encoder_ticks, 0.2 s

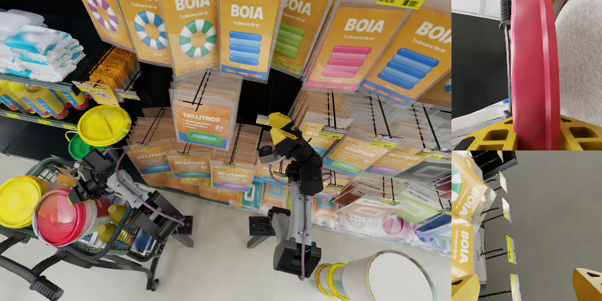R joints -12 49 45 81 -52 -79, 160 -132 1386, 30 74 61, -93 8 37, 65. L joints 52 64 44 -30 -62 31, 38 521 1065, -52 78 -36, 38 -17 -91, 21. Camera -172 2 1838, 49 -2 -87, 1 -100 2
1911,2608,2565,2966,1461,1147,65,2645,2781,2554,1711,1340,2403,21

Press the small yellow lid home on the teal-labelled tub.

1911,2608,2565,2966,1461,1147,66,2635,2796,2529,1734,1337,2386,0
